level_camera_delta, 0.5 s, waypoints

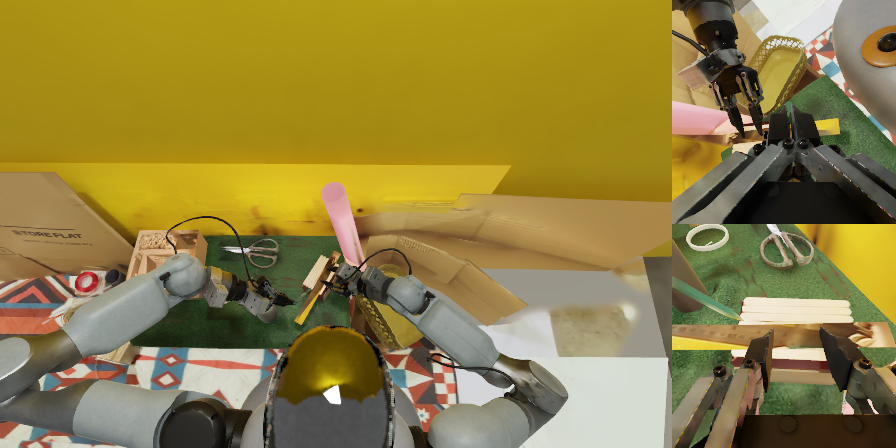R -16 1174 367, -70 61 37, 46 0 89, 40. L -100 1059 256, 81 58 -6, -41 49 -77, 3. Camera 1261, 1 91 42, 100 -1 0

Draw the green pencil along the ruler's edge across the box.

R508482492511496498501 L494469499497498501497
